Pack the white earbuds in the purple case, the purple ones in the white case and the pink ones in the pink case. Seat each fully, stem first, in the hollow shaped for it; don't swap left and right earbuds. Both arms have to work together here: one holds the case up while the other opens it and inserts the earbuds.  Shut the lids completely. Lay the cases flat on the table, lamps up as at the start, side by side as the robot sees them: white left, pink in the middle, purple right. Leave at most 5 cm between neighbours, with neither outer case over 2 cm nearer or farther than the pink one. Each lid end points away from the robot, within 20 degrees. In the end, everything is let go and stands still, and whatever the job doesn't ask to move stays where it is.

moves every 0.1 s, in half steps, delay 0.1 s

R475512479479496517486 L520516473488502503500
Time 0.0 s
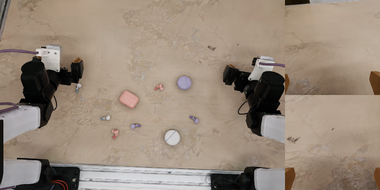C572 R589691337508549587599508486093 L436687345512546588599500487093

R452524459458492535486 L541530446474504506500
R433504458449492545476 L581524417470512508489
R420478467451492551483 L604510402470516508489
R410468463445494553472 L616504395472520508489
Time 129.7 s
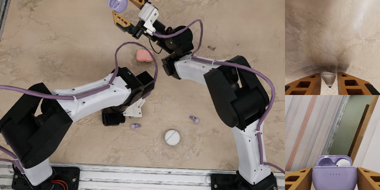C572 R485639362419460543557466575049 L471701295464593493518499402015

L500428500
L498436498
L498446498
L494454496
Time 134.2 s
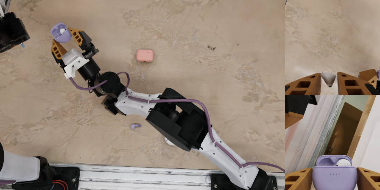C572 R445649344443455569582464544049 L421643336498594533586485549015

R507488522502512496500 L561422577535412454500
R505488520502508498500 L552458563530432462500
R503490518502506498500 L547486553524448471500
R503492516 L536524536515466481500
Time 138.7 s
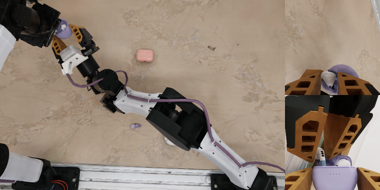C572 R446648347447456572584462539049 L440648345501589545547460578015

R500496498 L500484502510500499500
L500484502508500500500
L500488502
L500494500
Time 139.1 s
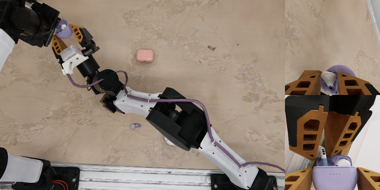C572 R446648347447455572584463538049 L440646345502587548547457577015

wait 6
L502498498
L504500496
L508502496
L510502495
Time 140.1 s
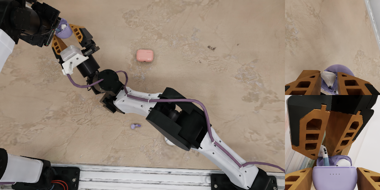C572 R446648347447454572584463538049 L440646346501587549547456577015

L510504495
L512506495
L512508495
L514510495
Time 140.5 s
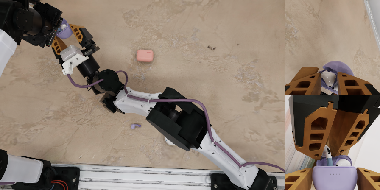C572 R446648347447454572584462539049 L441645345501587550547456576015

L514516495
L512520493
L510518495
L508514496
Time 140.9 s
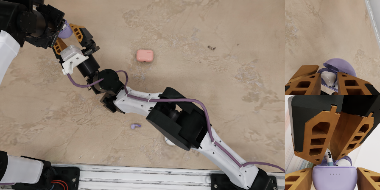C572 R446648347447455572584462539049 L442647345500587550547456577015

L508510496
L508510496
L508510496
L508510496
L508508496
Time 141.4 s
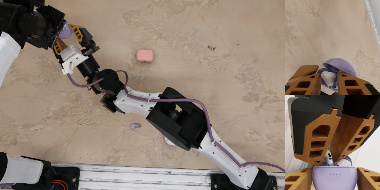C572 R446648347447455572584462539049 L442647345500586550547456577015

L508508496
L506508496
L506506496
L506506496
L506506496
L506506496
L506506496
L506506496
L506506496
L506506496
L504506496
L500500500500500500500
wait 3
L500500500500500500514
L500500500500500500506
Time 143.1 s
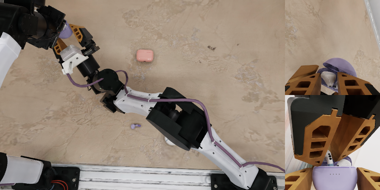C572 R446648347447456572584462539049 L443647345500586550547456576017

R500496498
R498496494 L494496502
R496498492 L486496505
R496498492 L482494507504494504500
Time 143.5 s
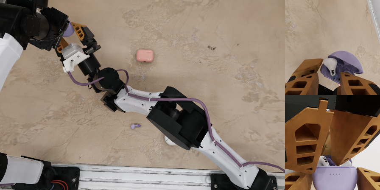C572 R447648349448456573585462537049 L445648344502587549548456576021

R496498492 L484494507504494504500
R496498492 L486496505502496504500
R496498492 L488498501500498504500
R496498492 L486488497
R498498494 L484480493
R495496490500496502500 L481472485498498504500
R495494488500494504500 L479464479496500504500
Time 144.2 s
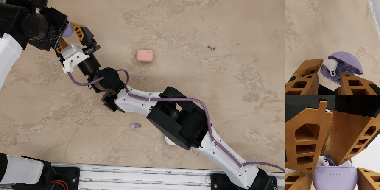C572 R446648348447455572584462538049 L444648344502588548547457577021

R515510477494486498500 L483444475496504500500
R532530468486480493500 L489426475498510496500
R554554457475472483500 L506440474491522484500
R567544450473468484500 L520466469481532477500
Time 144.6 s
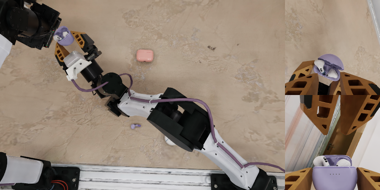C572 R447654342438461569578459547049 L442640341503588547547457577021

R583538445471468486500 L542520467464544464500
R593540448469468486500 L560560470451554455500
R594540464471476488500 L566592472447554445495
R587538477473484488500 L568596470448550439495
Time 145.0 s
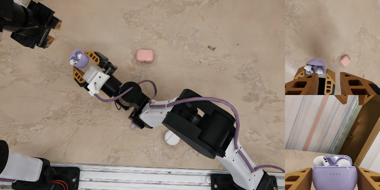C572 R455663331424478561564459565049 L444640338521591535552459575021

R558520491482492495500 L561588474459538444494
R536506500490498499500 L553582479465530450494
R523500509494502500500 L545572483474522463494
R523500513494506500500 L537562488480516473495
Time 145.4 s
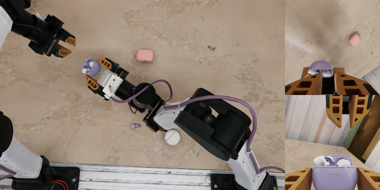C572 R463667326417487555555462574049 L453657334549587505556464575011

R525500515494506500500 L528538494491510482495
R525500517494508500500 L520520505497506488495
R523500517496508500500 L515510509500506492500
R515498513498506500500 L510508507500504492500
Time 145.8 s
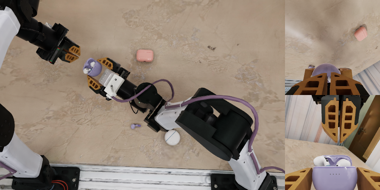C572 R464667327417488555555463575049 L455662332554584499555465576000

R508502508 L510508505500504492500
R504504504 L510508505500504494500
R502504502 L508510506498504494500
R502504502 L504508504
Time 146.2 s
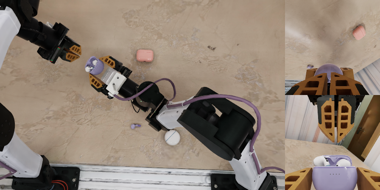C572 R466667328418488556556464574049 L456663333556583499555464575000

L504504502
hold
L500494500
L500494500
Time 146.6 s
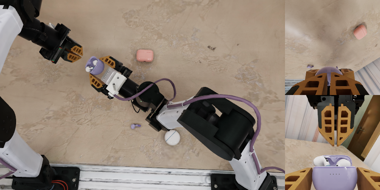C572 R466667328418488556556464574049 L456664333557582497556464575000

L500494500
L500494500
L498494500
L498494500
L500494500
L500496500
L500496500
L500496500
L498496500
L500496500
hold
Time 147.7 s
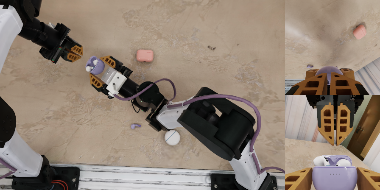C572 R466667328419488557557464574049 L456664334558582497556464575000

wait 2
R500502502500502498500 L480476501510506507510
R502504504 L460456502519510513510
R490492535504512500500 L439426512531514520519
R480480563510518503500 L419408515537514524513
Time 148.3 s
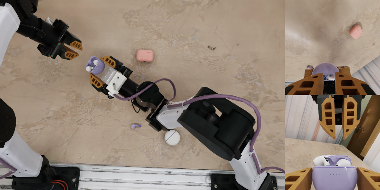C572 R466667328419488557557464574049 L456661335557582499558461572009

R462454600521530511500 L411396519542512526507
R455452627527538514500 L413394517542512526500
R442470608527544512500 L427414512535510524500
R433478580527546510500 L436432510527508522500
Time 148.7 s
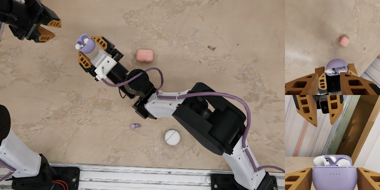C572 R460654342429472565570463561049 L443642342549585521565449556021

R424482530523538511500 L458472500513504517500
R413480493521528511500 L474498498503502512500
R432504476512516503500 L484520497494502508500
R459526484506510498500 L486520497494500506500
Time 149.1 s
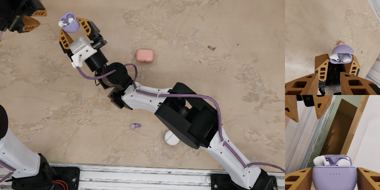C572 R450643348446455571584465542049 L438633343545584529569446549021

R484546503500508492500 L484518503496500506500
R493548512498508492500 L484516507498498506500
R493544512500506492500 L490530509494498506500
R491540511500504494500 L498542508492498504500
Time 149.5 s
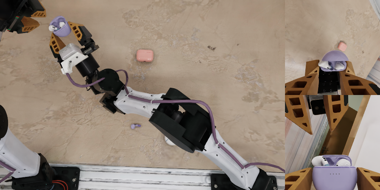C572 R447643345447454571585464539049 L438634343545585529569447549021

R490536509500502494500 L504552506488498503500
R494524504 L507554510490498503500
R498504502 L509540514
R500492500 L509534512
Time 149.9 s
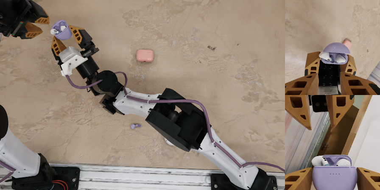C572 R445649346447456572584462539049 L438640342545587522569451552021

R500492500 L505520512
L501506512506496504500
L499494512508496504500
L499494510508498504500
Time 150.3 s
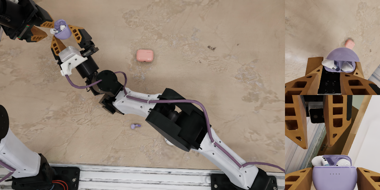C572 R445648346447456572584462538049 L439644342545587520570452553021

L499494510508498504500
L499494510506498504500
L498494506506498504500
L500496504
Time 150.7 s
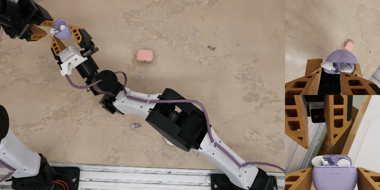C572 R445648346447456572584462538049 L439644343545587521570452553021

L500496502
hold
L500506500
L500506500
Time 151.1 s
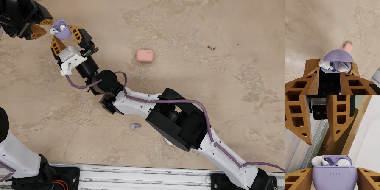C572 R445648346447456572584462538049 L439643343543587524570451552021

L500506500
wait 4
L500508502502510500500
L500512504506520498500
L500516506508522498500
L502520508506520498500
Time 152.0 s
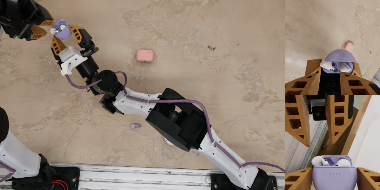C572 R445648346447456572584462538049 L439644343543587523572451549021

L506520508504516496500
L508518506502512494500
L508514506502508494500
L508508506502506494500
